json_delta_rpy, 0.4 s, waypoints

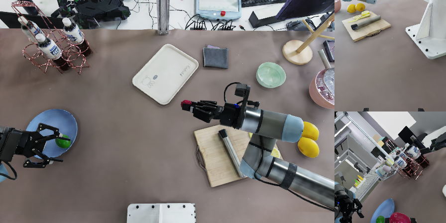R 441 -91 250, 33 92 -22, 61 -38 -70, 31. L 312 334 164, -9 -75 -66, -95 26 -17, 69. Camera 212 -14 816, 35 -2 -94, -1 -100 1

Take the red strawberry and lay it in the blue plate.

{"right": {"position": {"x": -40.4, "y": 30.2, "z": 54.3}, "rotation": {"roll": 13.3, "pitch": -1.2, "yaw": 6.7}, "grip": 0.00}, "left": {"rotation": {"roll": 0.0, "pitch": 0.1, "yaw": 0.0}}}
